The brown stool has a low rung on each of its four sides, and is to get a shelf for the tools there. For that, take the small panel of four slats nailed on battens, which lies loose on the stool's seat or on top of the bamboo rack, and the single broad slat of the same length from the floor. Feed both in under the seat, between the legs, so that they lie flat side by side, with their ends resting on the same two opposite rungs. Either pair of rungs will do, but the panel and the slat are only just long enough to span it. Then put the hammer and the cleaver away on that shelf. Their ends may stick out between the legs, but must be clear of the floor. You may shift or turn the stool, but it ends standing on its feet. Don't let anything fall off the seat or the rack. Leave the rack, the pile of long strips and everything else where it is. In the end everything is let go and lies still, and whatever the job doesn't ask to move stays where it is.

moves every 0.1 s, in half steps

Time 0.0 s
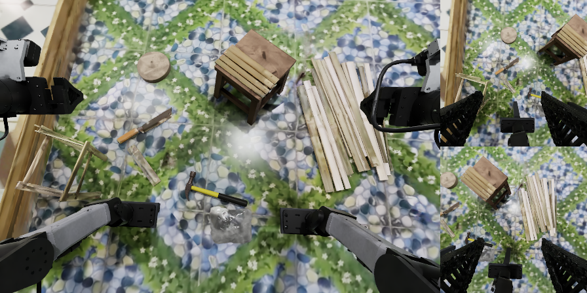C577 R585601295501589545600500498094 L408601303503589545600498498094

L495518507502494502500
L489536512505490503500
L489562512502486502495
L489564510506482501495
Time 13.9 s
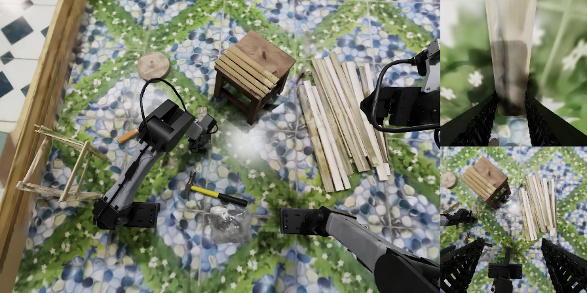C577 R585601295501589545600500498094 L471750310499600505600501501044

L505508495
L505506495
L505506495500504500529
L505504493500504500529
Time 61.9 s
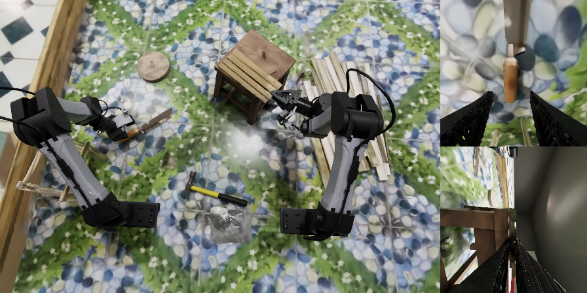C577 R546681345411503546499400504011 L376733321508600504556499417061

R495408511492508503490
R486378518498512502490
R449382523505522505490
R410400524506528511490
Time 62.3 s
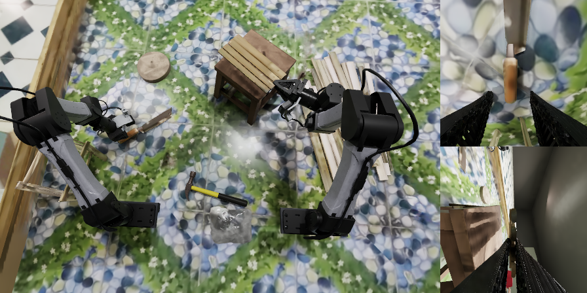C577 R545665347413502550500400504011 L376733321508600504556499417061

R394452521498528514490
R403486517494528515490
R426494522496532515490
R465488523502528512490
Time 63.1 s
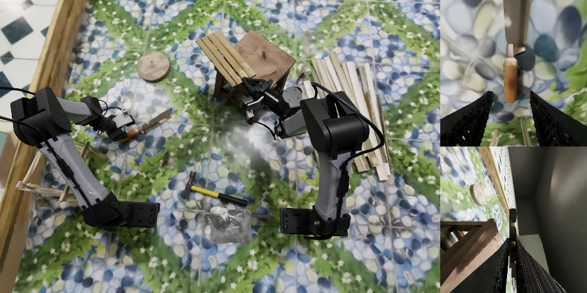C577 R514663348424503565508401514011 L376733321508600504556499417061

R446494503506520515490
R448500507506524515490
R439504508504528518490
R448496505508520515490
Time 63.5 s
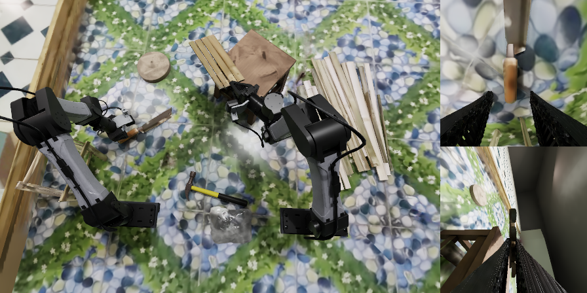C577 R504666347430505571511402518011 L376733321508600504556499417061

R446492501508520517490
R448492501508524517490
R439498500507528519490
R451496499508522517490
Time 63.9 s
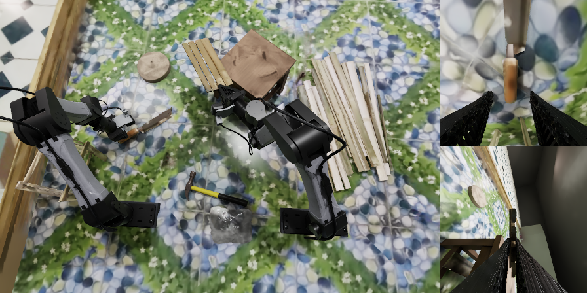C577 R493668344435504576515403518011 L376733321508600504556499417061

R452502490506522517490
R456508488504524518490
R449516485504530518490
R462508489504524518490
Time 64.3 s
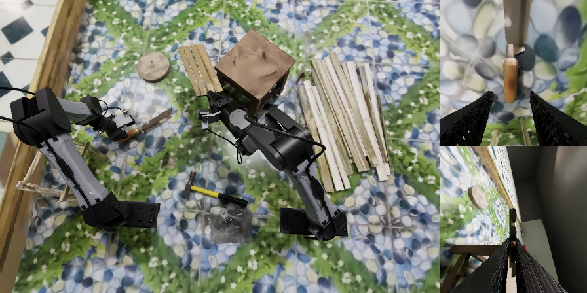C577 R484672340442505581518403518011 L376733321508600504556499417061

R463514477504524518490
R470520474502526516490
R469530468500530516490
R478522475502524516490
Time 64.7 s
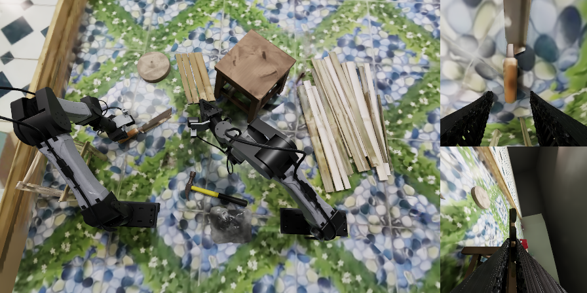C577 R476677334449506586520404519011 L376733321508600504556499417061

R481526464502524514490
R491530461502526514490
R493540450500530512490
R497532460500526514490
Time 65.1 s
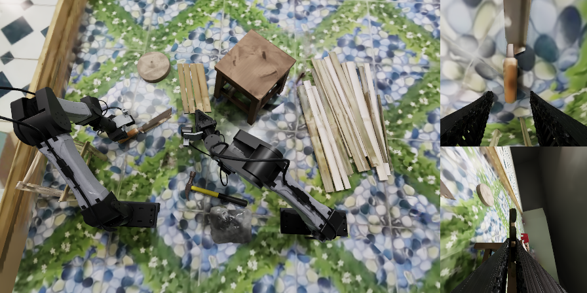C577 R473683326457509590520404520011 L376733321508600504556499417061

R501530451502526512490
R511530450502528512490
R518538441501530510490
R520534453501526510490
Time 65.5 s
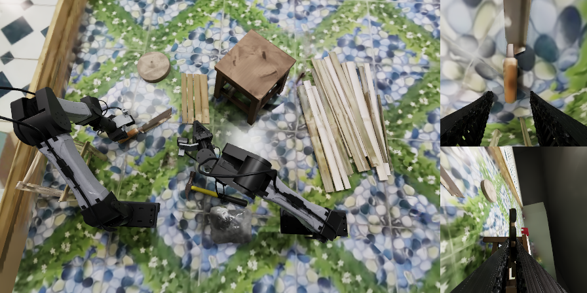C577 R471687318465511593521404519011 L376733321508600504556499417061

R527538448501526506490
R537540446503528504490
R548552435502530500490
R544548450502524500490
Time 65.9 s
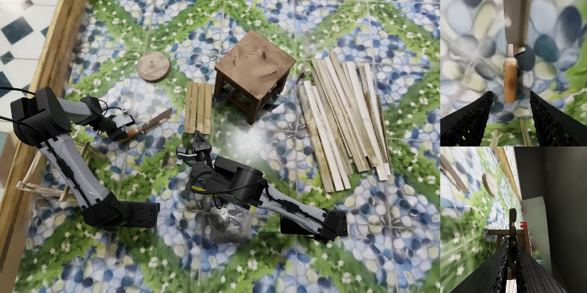C577 R473692307474512596519403517011 L376733321508600504556499417061

R552552449503526495490
R558552452505530493490
R564556449507532491490
R570564448506532487490
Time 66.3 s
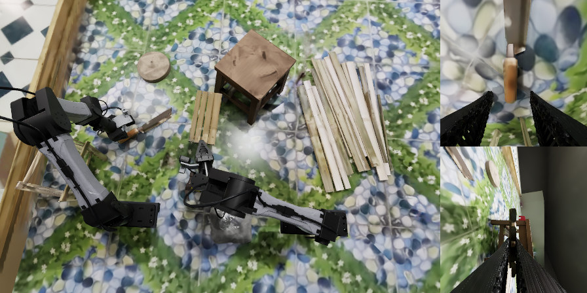C577 R477698299484512598514402514011 L376733321508600504556499417061

R568562454508532487490
R566556465509530489490
R555544476507526491490
R548538481507522493490
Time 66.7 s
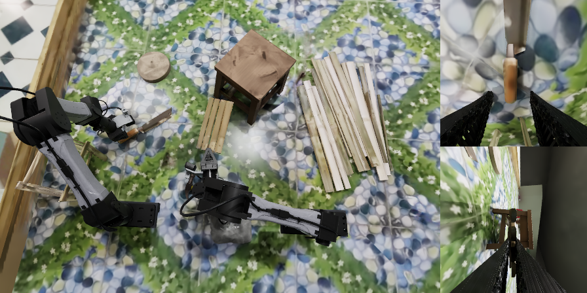C577 R484704294495510599506401510011 L376733321508600504556499417061

R542536484507520495490
R540538484507518495490
R540538482505516493490
R536532485505516493490
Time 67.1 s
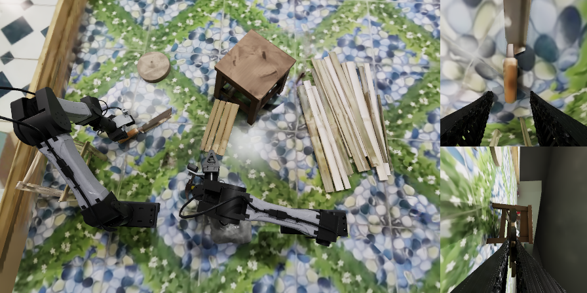C577 R487707292500508600503400508011 L376733321508600504556499417061

R534530485505514493490
R535534487505514495490
R536536485505514493490
R535534487505512493490
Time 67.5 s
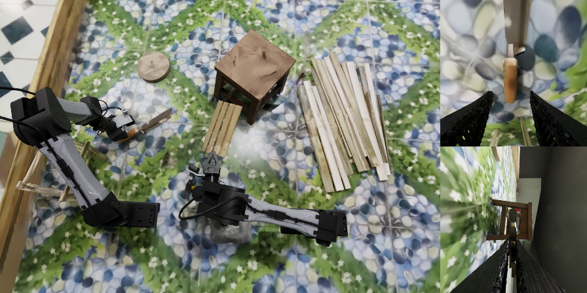C577 R488708291504507600501400507011 L376733321508600504556499417061

R529528490503510495490
R527524492504508497490
R525520493504508499490
R523520493504508499490
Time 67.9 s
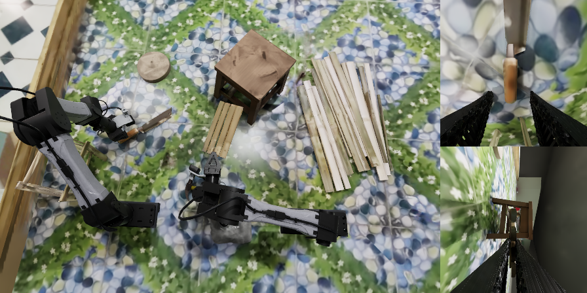C577 R489709291505506600500400506011 L376733321508600504556499417061

R523520493504508499490
R523520493504508499490
R521516493502506500490
R514506496
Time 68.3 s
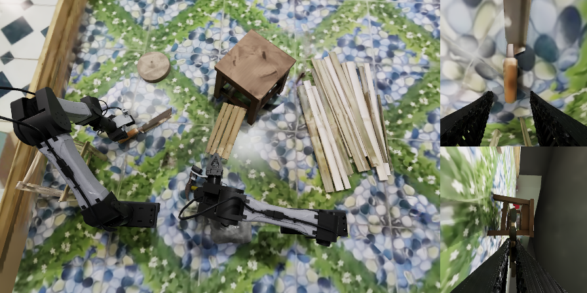C577 R491712290508505600498400506011 L376733321508600504556499417061

R504498499503502506490
hold
hold
hold
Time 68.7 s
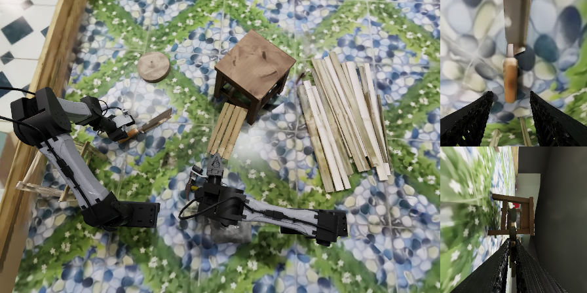C577 R492712290508505600500400505011 L376733321508600504556499417061

hold
hold
hold
hold
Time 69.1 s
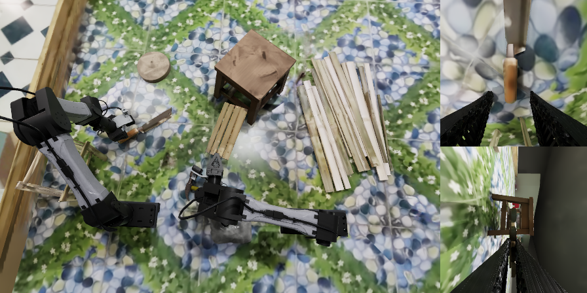C577 R492711290508504600500400504011 L376733321508600504556499417061

hold
hold
R492508517498500500490
R486514534498502500490
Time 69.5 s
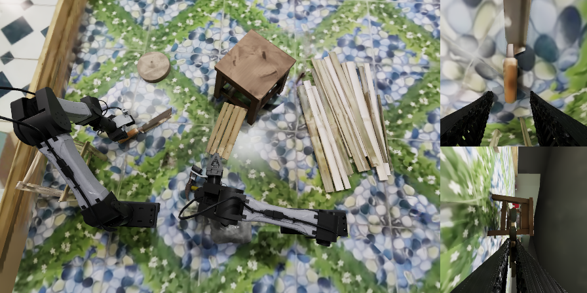C577 R491712290508504600501400504011 L376733321508600504556499417061

R484516561498508500490
R487514583500512498490
R493512570499508494490
R495514569499508490490
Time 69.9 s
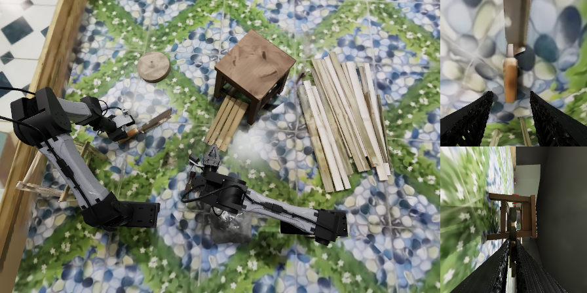C577 R490713301517503598503400502011 L376733321508600504556499417061

R496516571498508488490
R492512558499504492490
R497508567499506492490
R502510574499508492490
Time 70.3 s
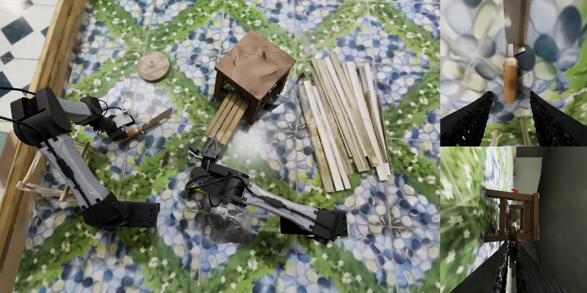C577 R490715310524502597501400501011 L376733321508600504556499417061

R506512586501510494490
R513512593501510492490
R522514588501510490490
R525514581499508490490
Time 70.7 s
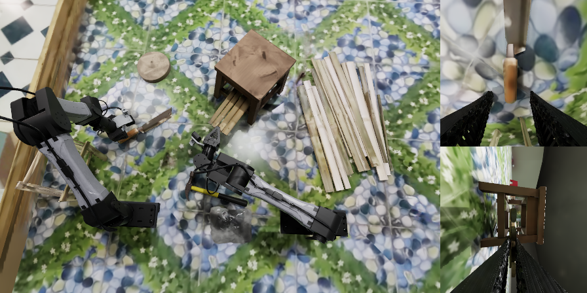C577 R494717323535499594500400499011 L376733321508600504556499417061

R525512577499506490490
R525510577499504490490
R525510579501502492490
R529510579499502490490
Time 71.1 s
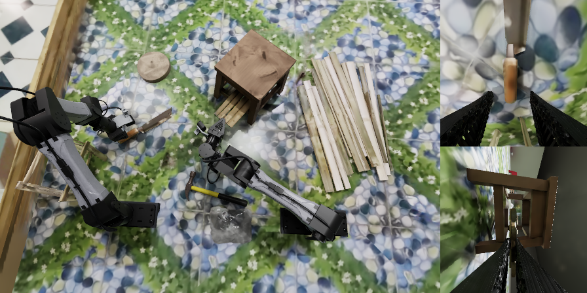C577 R500719333544498590499400498011 L376733321508600504556499417061

R530506573501498494490
R527500563501496494490
R520496556503492495490
R507496539501490496490
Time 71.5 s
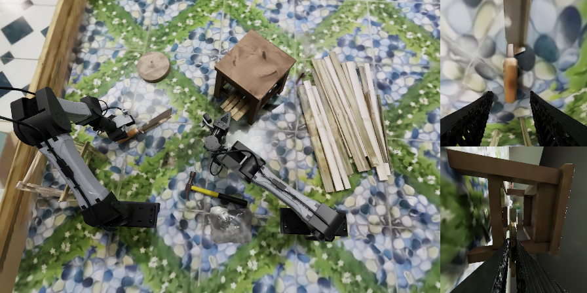C577 R507720341548496588498400497011 L376733321508600504556499417061

R507498533502490498490
R506496529502490498490
R508496529502490498490
R510498529502490498490
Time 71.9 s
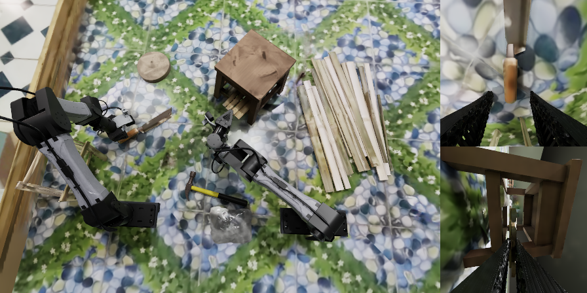C577 R509720343548496588497400497011 L376733321508600504556499417061

R510498527504490497490
R509500525504490497490
R509500525504490499490
R509496525504490499490
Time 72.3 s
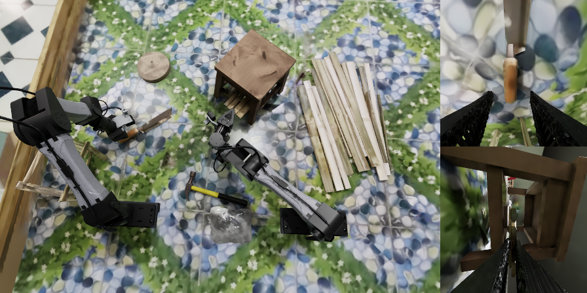C577 R511721345547495588496400497011 L376733321508600504556499417061

R505490524504492501490
R503492520504492501490
R498492516504492501490
R498492516504492501490
R498492516504492501490
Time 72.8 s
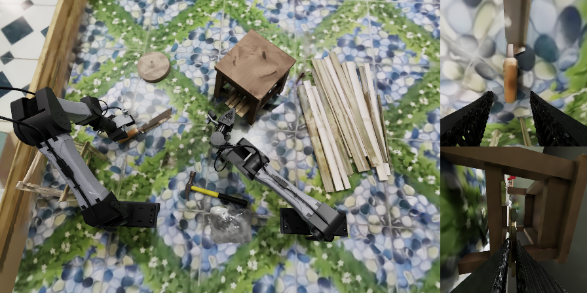C577 R512721346547495588496400497011 L376733321508600504556499417061

R498492516504492501490
R496492515502492502490
R493494509502494502490
R490496503
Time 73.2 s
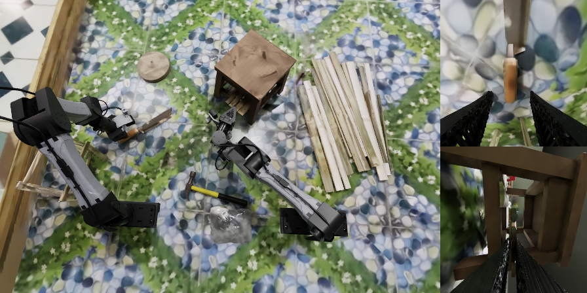C577 R512721347545494589496400496011 L376733321508600504556499417061

R492496501
R494496501
R496496499
R496496499
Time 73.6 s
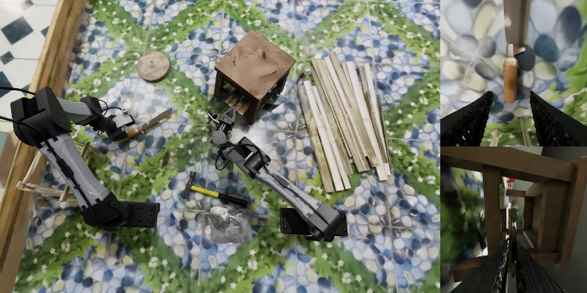C577 R512720348544494590496400496011 L376733321508600504556499417061

R498496498
R498496500
hold
R507502507500496502490
R514506516500494502490
R517506522500494502490
R522496531
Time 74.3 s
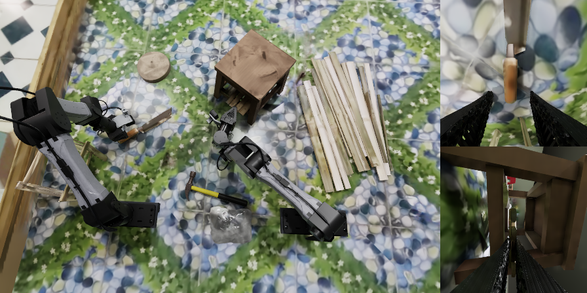C577 R514722348542495591496400496011 L376733321508600504556499417061

R522498529
R513498522
R506502513496500501490
R501504510494502503490
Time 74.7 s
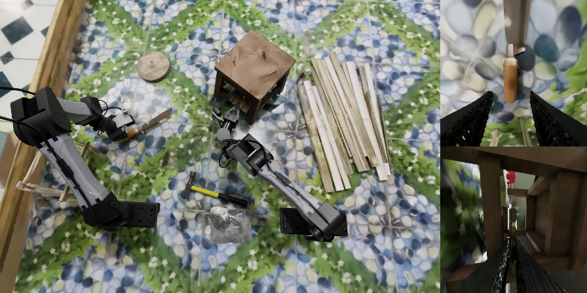C577 R517722351542495591498400495011 L376733321508600504556499417061

R501510506490502503490
R497508508491502505490
R495502511493504507490
R497502510495504507490
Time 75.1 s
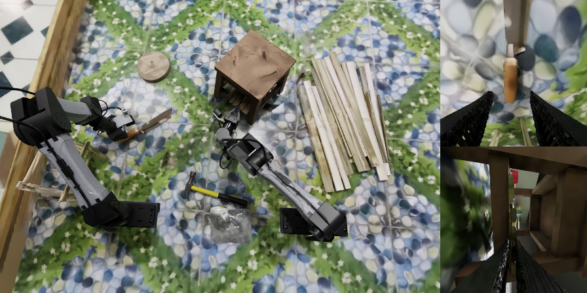C577 R517725350542498591501400498011 L376733321508600504556499417061

R499504508495504505490
R499506506494502501490
R499506506494502499490
R499508506492502497490
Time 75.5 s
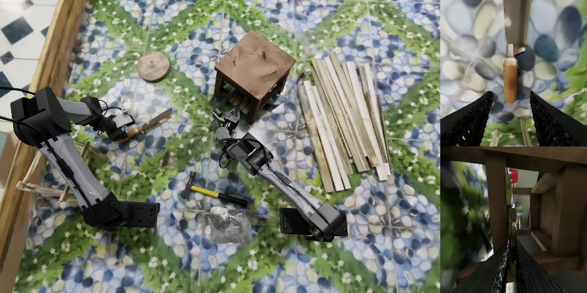C577 R517725350543499591503400497011 L376733321508600504556499417061

R499508506492502497490
R499508506492502497490
R499508504494502497490
R501506504
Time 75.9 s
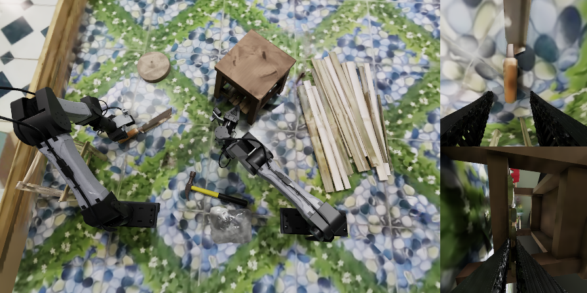C577 R517725351543500590502400499011 L376733321508600504556499417061

R500506502
R502504502
R502504500
hold
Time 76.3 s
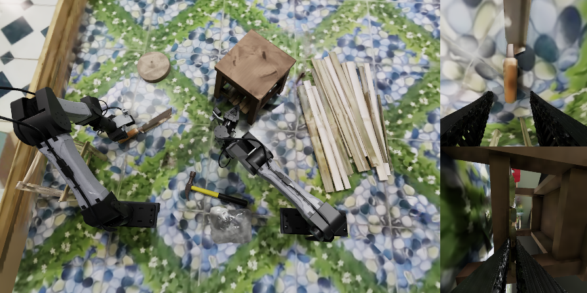C577 R517725351543501590501400500011 L376733321508600504556499417061

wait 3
R505504503
R507502505
R507502507
R509502509
R509504509
R509502509
R509502509500500500526
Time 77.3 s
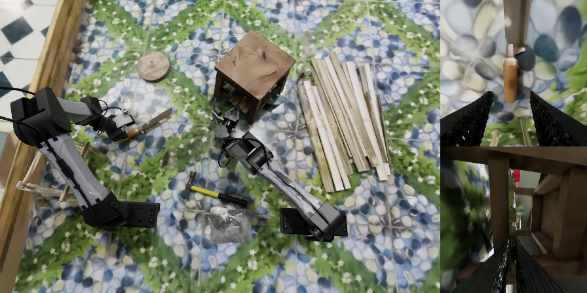C577 R517725351544501590502400500011 L376733321508600504556499417061

R509504507500498498526
R509502507500500498520
R504498501
hold
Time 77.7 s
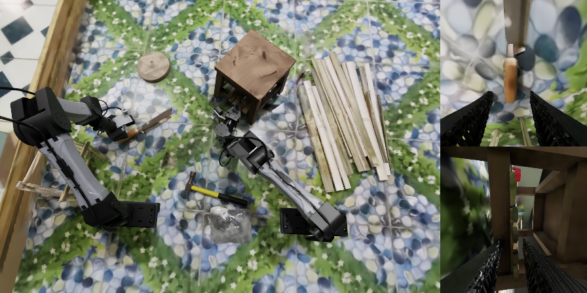C577 R518726352544502590504400500035 L376733321508600504556499417061

R500496498
R494490485504502497500
R488484471508506503500
R479480446509506505500
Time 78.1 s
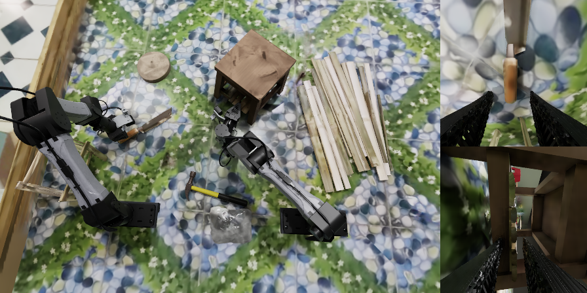C577 R517725352543501590503400500035 L376733321508600504556499417061

R469478423509506507500
R474480425505506505500
R468474430501500508500
R463462436499494510500
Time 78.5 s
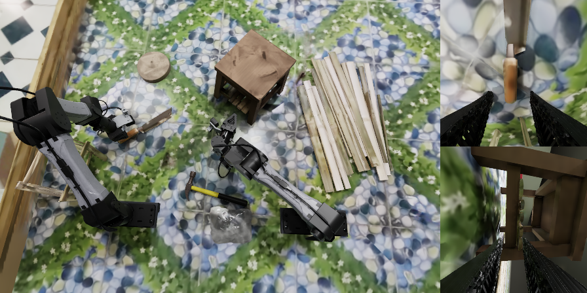C577 R513728339540503592499400504035 L376733321508600504556499417061

R457462437498490514500
R464476430493484521500
R473492419485480522500
R487502431483484521500
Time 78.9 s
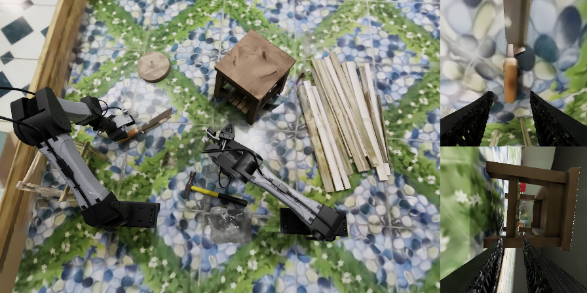C577 R509726327530512595503401511035 L376733321508600504556499417061

R489506433479482527500
R488506427474480532500
R490502445479486525500
R486502439476486528500
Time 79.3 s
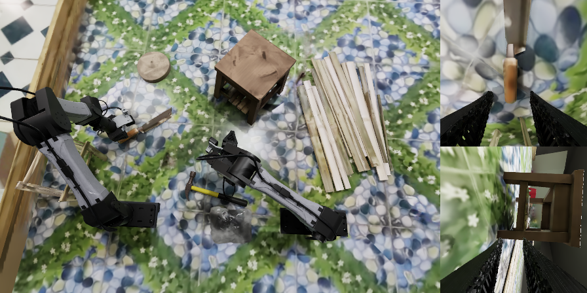C577 R509728317519526595511404524035 L376733321508600504556499417061

R487502433472486530500
R492502414464484531500
R490504409462484531500
R485506407460486534505
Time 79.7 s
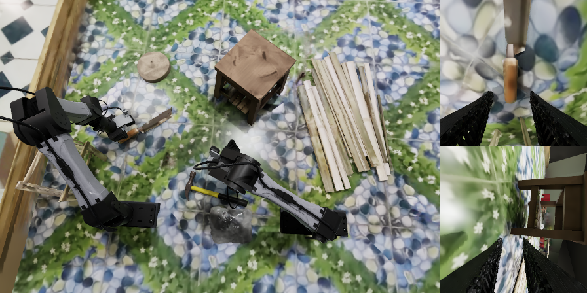C577 R508729305506545589520412543036 L376733321508600504556499417061

R489504407458488532505
R489502403456490530506
R491502402456492530500
R488500401454492531505
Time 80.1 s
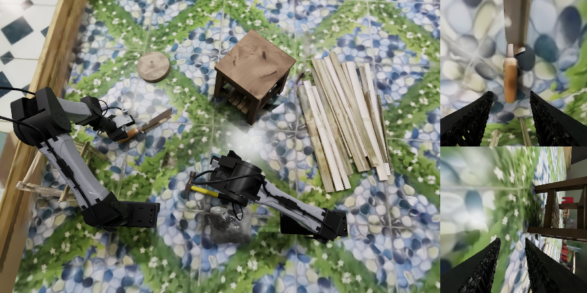C577 R506730291492563578528427562043 L376733321508600504556499417061

R490500398453492529500
R484496397454492531505
R482492397454492531500
R486492395453492529505
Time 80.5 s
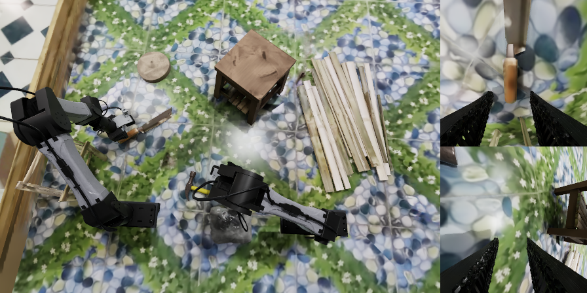C577 R504730277478576561532447578048 L376733321508600504556499417061

R488492397455492528500
R492492426468494520500
R498498428468496518500
R502500427468496518500
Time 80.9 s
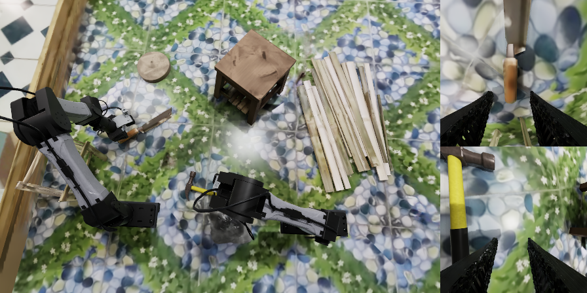C577 R504731266471584546533463587051 L376733321508600504556499417061

R505498431472496516500
R506498426470494514500
R505498431472496514500
R509498434472496514500
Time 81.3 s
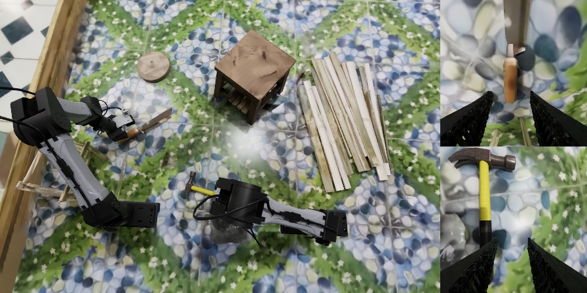C577 R504732255463588531532480593051 L376733321508600504556499417061

R509498450479498509500
R514500456483498508500
R517504459485498506500
R523506459484496504500
